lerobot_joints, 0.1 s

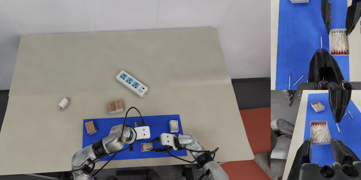R joints -42 -56 57 16 45 -13 61, 252 -66 51, -6 88 -47, 100 6 -1, 32. L joints -61 34 -49 -9 -20 64 -50, 282 -20 69, 8 -54 -84, -100 -7 -5, 0. Camera 60 19 1020, 44 -1 -90, 0 -100 1
{"right_j1.pos": -41.8, "right_j2.pos": -55.9, "right_j3.pos": 57.1, "right_j4.pos": 15.6, "right_j5.pos": 44.5, "right_j6.pos": -13.1, "right_j7.pos": 61.1, "right_grip.pos": 39, "left_j1.pos": -61.4, "left_j2.pos": 34.2, "left_j3.pos": -49.0, "left_j4.pos": -8.7, "left_j5.pos": -20.4, "left_j6.pos": 64.4, "left_j7.pos": -50.1, "left_grip.pos": 0}

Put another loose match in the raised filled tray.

{"right_j1.pos": -41.8, "right_j2.pos": -55.9, "right_j3.pos": 57.1, "right_j4.pos": 15.6, "right_j5.pos": 44.5, "right_j6.pos": -13.1, "right_j7.pos": 61.1, "right_grip.pos": 38, "left_j1.pos": -61.8, "left_j2.pos": 34.2, "left_j3.pos": -48.5, "left_j4.pos": -9.0, "left_j5.pos": -20.6, "left_j6.pos": 64.0, "left_j7.pos": -50.3, "left_grip.pos": 0}
